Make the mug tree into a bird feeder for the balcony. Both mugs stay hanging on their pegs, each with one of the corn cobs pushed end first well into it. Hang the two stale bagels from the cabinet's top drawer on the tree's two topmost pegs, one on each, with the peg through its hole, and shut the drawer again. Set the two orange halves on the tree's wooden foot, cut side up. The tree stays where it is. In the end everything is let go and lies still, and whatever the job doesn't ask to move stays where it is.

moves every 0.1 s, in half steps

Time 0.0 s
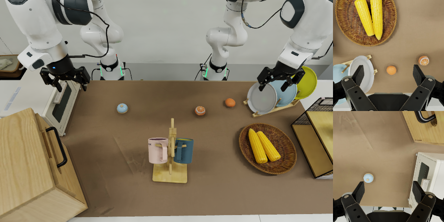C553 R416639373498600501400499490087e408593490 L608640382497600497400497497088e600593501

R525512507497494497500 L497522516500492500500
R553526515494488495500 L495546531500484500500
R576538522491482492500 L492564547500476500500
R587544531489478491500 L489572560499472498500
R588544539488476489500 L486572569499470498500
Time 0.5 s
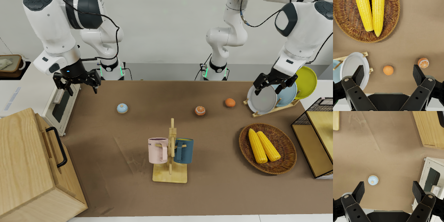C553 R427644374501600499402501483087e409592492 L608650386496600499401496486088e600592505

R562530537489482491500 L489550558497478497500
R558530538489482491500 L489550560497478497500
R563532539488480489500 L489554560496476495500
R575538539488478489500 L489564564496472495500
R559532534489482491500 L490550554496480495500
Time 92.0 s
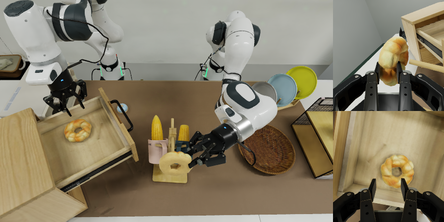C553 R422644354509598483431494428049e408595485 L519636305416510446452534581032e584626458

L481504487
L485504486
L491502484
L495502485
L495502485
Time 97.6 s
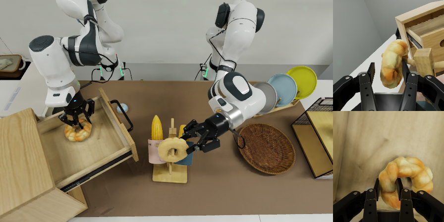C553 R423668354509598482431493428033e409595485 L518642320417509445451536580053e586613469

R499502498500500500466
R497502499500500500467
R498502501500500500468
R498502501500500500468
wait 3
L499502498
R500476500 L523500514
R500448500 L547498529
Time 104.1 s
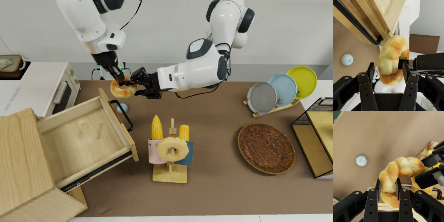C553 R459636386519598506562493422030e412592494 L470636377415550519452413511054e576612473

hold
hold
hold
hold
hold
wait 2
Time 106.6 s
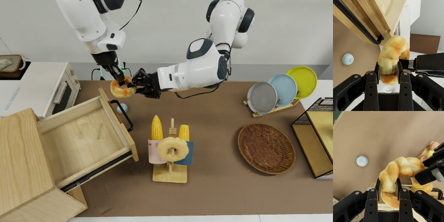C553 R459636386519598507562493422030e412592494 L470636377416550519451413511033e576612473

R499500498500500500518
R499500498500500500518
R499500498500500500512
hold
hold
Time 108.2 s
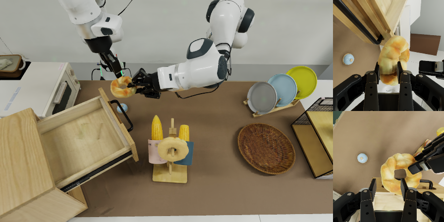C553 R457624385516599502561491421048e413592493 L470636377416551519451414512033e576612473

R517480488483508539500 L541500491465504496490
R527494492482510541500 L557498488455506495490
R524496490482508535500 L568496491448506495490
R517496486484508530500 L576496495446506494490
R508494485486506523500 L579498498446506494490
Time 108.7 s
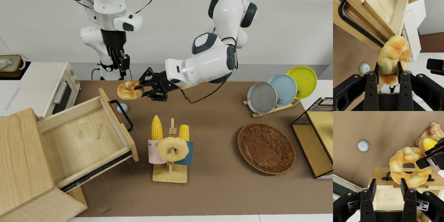C553 R461623386495600491559496419048e416592494 L478635373418556508450422537033e579608478

R503496484489506518500 L580500500446508494490
R503494484490504514500 L578502503445508492490
R504494486491504511500 L578504503445508492490
R503496489494502508500 L579506505445508492490
R503496489495502506500 L579506505445508492490
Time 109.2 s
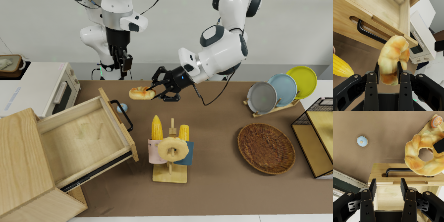C553 R461623385489599488558496418048e417592494 L490635369420559493450440563033e583601487

R501498489495502506500 L580506506445508492490
R501496489495502506500 L580506506445506492490
R503498491 L578504507445506492490
R505498494 L576504508446506494490
R503498495 L576502508446508496490
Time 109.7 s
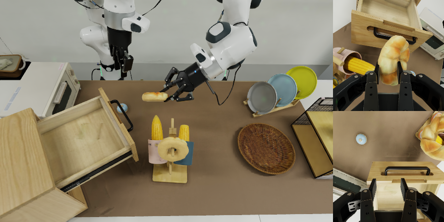C553 R462623384487598486557496418048e418593493 L502635366423559477452468581033e587596496

L574500508446508496490
L575500506446508496490
L573500504446506496490
L562506489449506497490
L550510478455506497490
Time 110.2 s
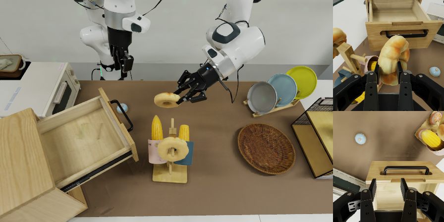C553 R462622383487598486557496418048e418593493 L513635363423552464456498590033e590593502

L538512475466504498490
L525512473475502500490
L516512472481500500490
L509512470485500500490
L506510471488498502490
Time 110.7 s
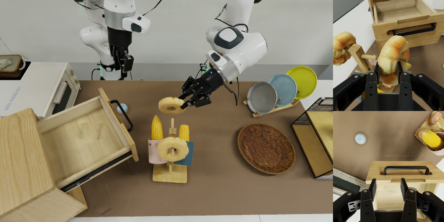C553 R462622383487598486557496418048e418593493 L516637360423549459459510591033e590594501

L505506469489498504490
L504502467489498504490
L502502468490498503490
L504502467490498503490
L504500472492498502490
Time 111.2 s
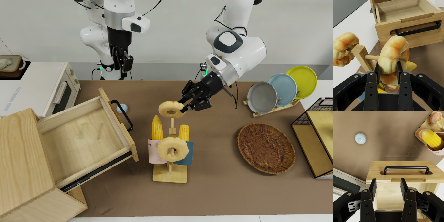C553 R462622383486598486557496418048e418593493 L516638356423547458459514590033e590594499

L504498478493498504490
L505496482495498504490
L506494486495498504490
L506494486495498504490
L505496488495498504490
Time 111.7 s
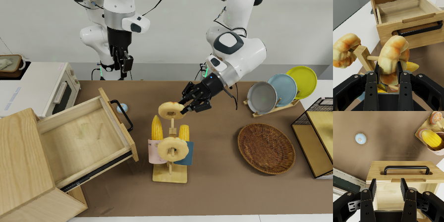C553 R462622383486598486557496418048e418593493 L516638355422546457459515590033e590595498

L505498488
L502500493
L499500496
hold
hold
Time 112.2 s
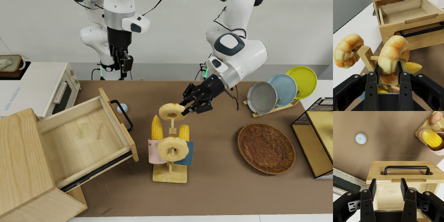C553 R461623383486598486557496418048e418593493 L517638354422545456458516590033e590595497

hold
hold
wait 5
R507526489499500503500 L504506480
R516552476496502508500 L505514456
R515550474496502508500 L504514459
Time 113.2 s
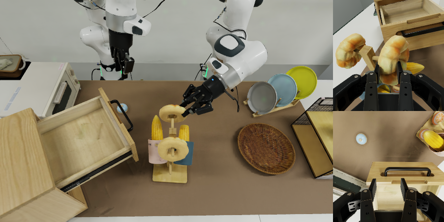C553 R462625383485598487557498418048e419593492 L518639351423545455458516589033e589596496

R522566462490502509500 L499514456
R523572453488504510500 L496512461
R526582450487504512500 L494508462
R520566458488504510500 L495506470
R521570460488504510500 L497506476
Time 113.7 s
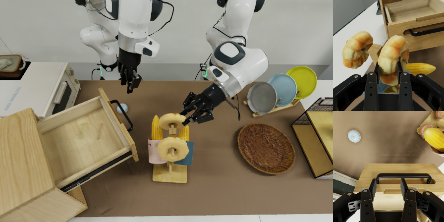C553 R466638377478596484556499417048e421595489 L518641345423544454457516589033e588599490

R518572459488504508500 L497508482
R520582456486504509500 L497508484
R516566464489502506500 L496506489
R507572468491500505500 L498506492
R495576472492500502500 L498506494
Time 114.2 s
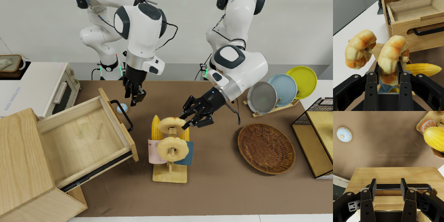C553 R468651372473595482555499417048e423596486 L517643342423544454456516589033e587600487

R490580474492500500500 L499508496
R473562469492502500500 L497506499
R457540463494502500500
R439520452493502498500
R428508443493500498500
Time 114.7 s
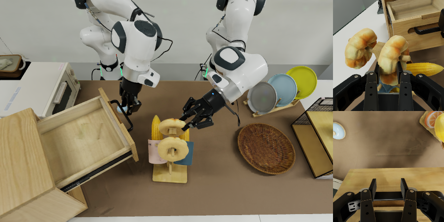C553 R462661368472594481554499416048e422597485 L517644341423544455457516589033e587601486

R440504450495498497500
R433502446
R425502440
R426502439
R421502435
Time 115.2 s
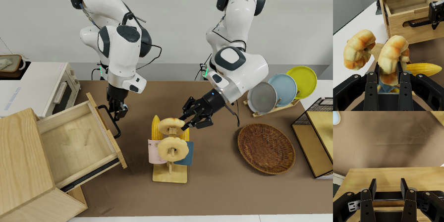C553 R450661361472594481554499416048e420597483 L517643341422544456458516590033e587601486

R419500429
R426498431
R425498427
R422498426
R429498428
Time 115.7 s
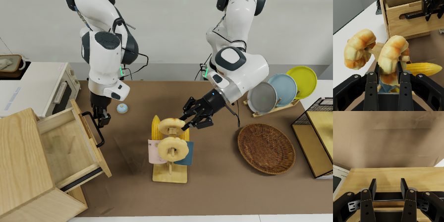C553 R436661352471594481554499416048e417598479 L517643341422544456458516590033e587601486

R424498425
R422498424
R427498427495498497500
R424498423495498497500
R426498425495498497500
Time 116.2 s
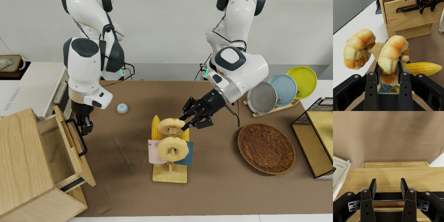C553 R423661344471594481554499416048e415601474 L517644341422545456459516590032e587601486

R431498427495498497500
R447498439496498495500
R455498445496498495500
R463498449496498495500
R467498454
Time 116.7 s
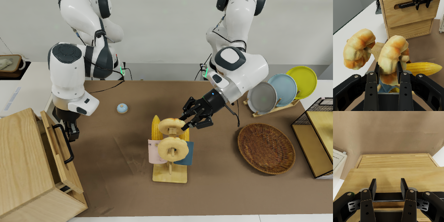C553 R414661337471594480554499416048e413604469 L517644341422545456459516590032e587601486

R470498457
R473498460
R474498464
R475498466
R475496466
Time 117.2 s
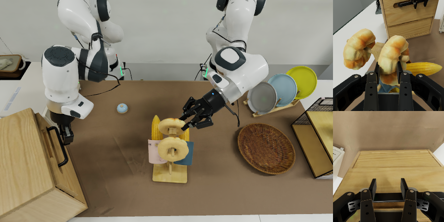C553 R410661334472594480554498416048e412606467 L517644341422545456459516590032e587601486

R475496468
R481496472
R484496476
R489498478
R490498482
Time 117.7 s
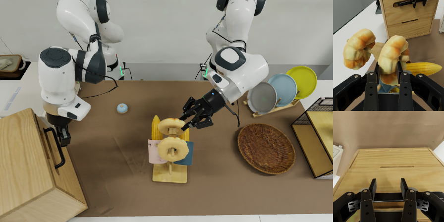C553 R409661333472594480554498416048e412607465 L517644341422545456458516590032e587601486

R490498482
R490498482
R491498484
R491496486
R490496488
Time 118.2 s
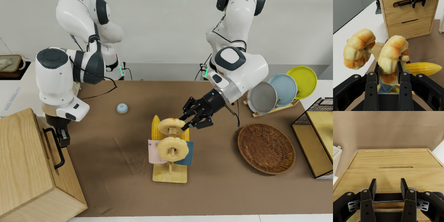C553 R409662332473594480555498416048e412608464 L517644341422545456458516590032e587601486

R490496488
R489496491
R489496491
R489496491
R489496491
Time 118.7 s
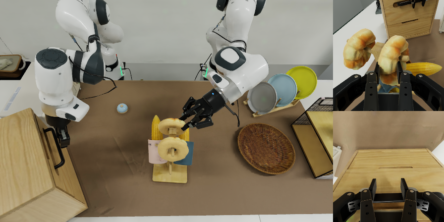C553 R409662331474594480555497416048e411608464 L517644341422545456458516590032e587601486

R489496491
R489496491
R489496491
R489496491 L500498500500500500522
R489496491 L500498500500500500522
R489496491 L500500500500500500522
R489496491 L500500500500500500514
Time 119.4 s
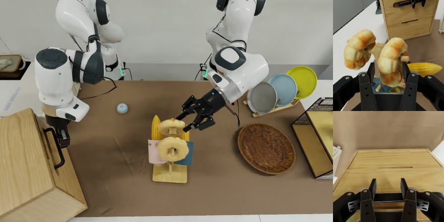C553 R409662331474594480555497416048e411608464 L517643341422545456458516590054e587601486

R489496491
R489496491
R489496491
R489496491
R489496491
R489496491
R489496491
R489496491
R510494505 L523488514
R532494521 L548474527
R532494521 L546474527
R533484544 L559468542
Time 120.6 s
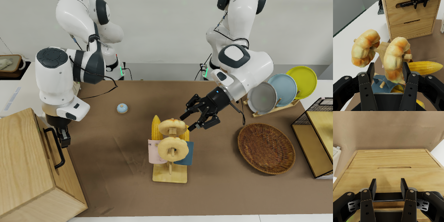C553 R410661331474594479555497416048e411608465 L521640341423544454457517589054e589600487

R532476568 L567466554
R530470589 L577462564
R527478586 L563470560
R515476596 L565470561
R506476601 L565472561
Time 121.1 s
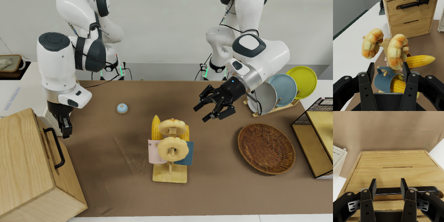C553 R411654339475594478555496417048e411602472 L533633347423544454457517589054e592596495

R501476604 L567472561
R501480598 L562476556
R500486592 L554478552
R499494582 L542484548
R501500575 L535488544
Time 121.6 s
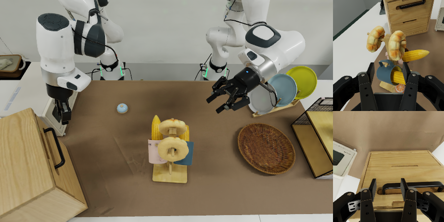C553 R410647348475594478555495417048e410596481 L544628352423545454457517589054e595593501

R500504567 L529490539
R500506561 L523492535
R501506556 L521492533
R502506554 L518494532
R502506554 L518494530
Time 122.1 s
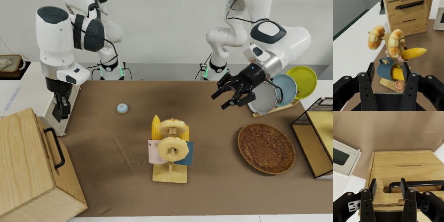C553 R409645352474594478555495416048e409594486 L548626355423545455457516589054e597593504

R504506553 L518494530
R504508551 L515494529
R504510547 L510498526
R505514542 L507500523
R506516540 L503502522
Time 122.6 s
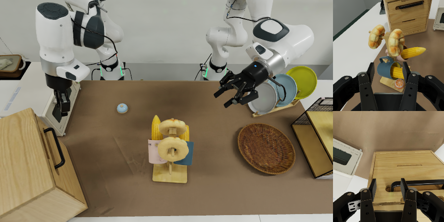C553 R409644354474594478555495416048e409593488 L550625356423545455457516589054e597592505

R506516538 L503502522
R505516536 L503500522
R506516534 L503500518
R507520529 L502498514
R509524520 L500500508
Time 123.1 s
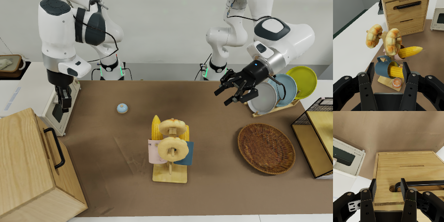C553 R409643358474594478555496416048e409592491 L550625358422545456458515589054e597592507

R505522509
R502516499
R500508494 L497502497
R500502492 L499500496
R500498492 L501500496
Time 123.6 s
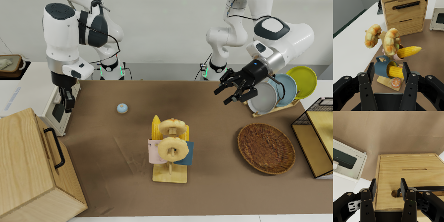C553 R410646360473594479555497416048e409592492 L550625359422545456458515590054e597592507

R498498492 L501500496
R498498494 L501500496
R498498494 L499500496
R498498494 L499500496
R498498494 L499500496
R498498494 L501500496
R498498494 L501500496
R498498494 L501500496
R501500496 L501500496
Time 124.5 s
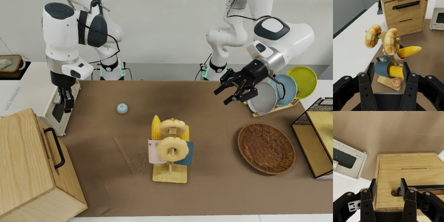C553 R409646359473594479554496416048e409592492 L550625359422545456459516590054e597592507

R501500496 L499500496
L499500496
L499500496
L499500496
L499500496
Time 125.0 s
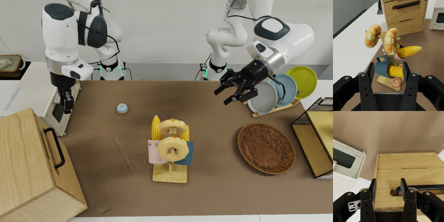C553 R410646358473594478554496416048e409592491 L550626359422545456459516590054e597592507

L499498496
L499498496
R499500504 L499498496
R499500504 L499498496
R499500504 L499498496
R499500504 L499498496
R499500504
R499500504
R501500504
R499500504
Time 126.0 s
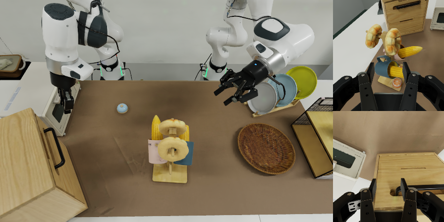C553 R410646358473594479554496416048e409592491 L550626358422545456459516590054e597592507

hold
hold
hold
hold
hold
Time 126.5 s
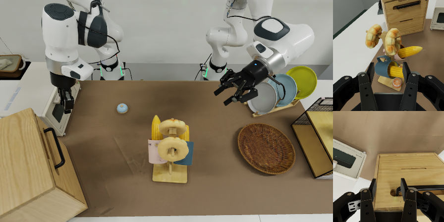C553 R409646359473594479554497416048e409592491 L550626358422545456459516590054e597592507

done
